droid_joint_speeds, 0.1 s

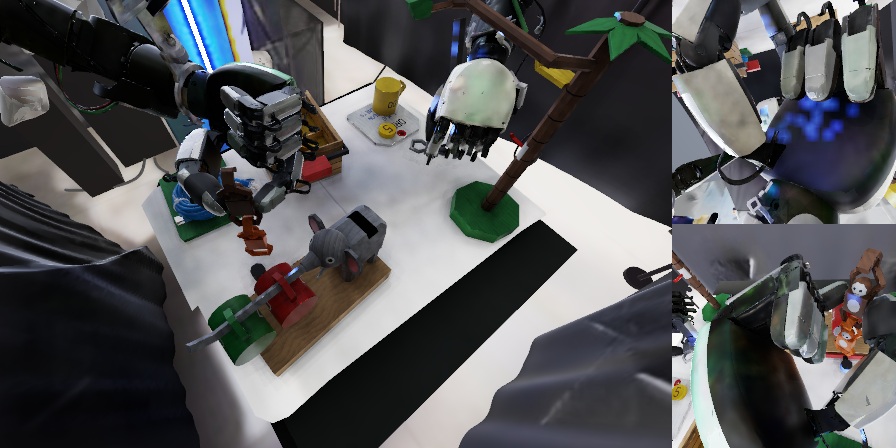R joints -38 -63 46 -143 -45 -21, 492 -152 179, 82 -54 -20, -54 -84 5, 19, tips 15 94 76, 16 48 80, 15 73 13, 34 72 4, 50 73 -9. L joints 36 -66 91 73 -38 -9, 464 178 38, -52 -41 -75, 67 -74 -5, 19, tips 36 -97 66, 34 -50 68, 19 -73 9, 32 -72 -5, 47 -70 -19. Camera 668 -182 402, -41 33 -85, 60 80 2

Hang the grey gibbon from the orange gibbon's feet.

[0.11, -0.21, -0.03, -0.03, 0.12, -0.13, 1.00, 0.000, 0.000, 0.000, 0.000, 0.000, 0.000, 0.000, 0.000, 0.000, 0.000, 0.000, 0.000, 0.000, 0.000, 0.000, -0.01, 0.00, -0.01, 0.02, -0.01, -0.02, 1.00, 0.000, 0.000, 0.000, 0.000, 0.000, 0.000, 0.000, 0.000, 0.000, 0.000, 0.000, 0.000, 0.000, 0.000, 0.000]
